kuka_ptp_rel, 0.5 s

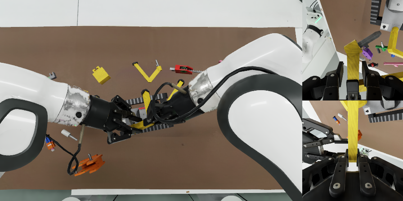R joints 10 7 13 -104 50 101 17, 450 4 292, -35 69 -64, -26 -72 -64, 17. L joints -3 -4 -23 -116 -54 106 -104, 442 39 277, -26 -72 -64, 91 4 -41, 34. Camera 462 0 748, 11 0 -99, 0 -100 0

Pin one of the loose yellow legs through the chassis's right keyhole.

R: PTP_REL {A1 0.00, A2 -0.06, A3 -0.01, A4 0.01, A5 0.03, A6 -0.04, A7 -0.07}
R: GRIP(0.0)
L: PTP_REL {A1 0.93, A2 -0.76, A3 2.45, A4 2.36, A5 1.47, A6 -4.31, A7 -0.53}
L: GRIP(34.5)
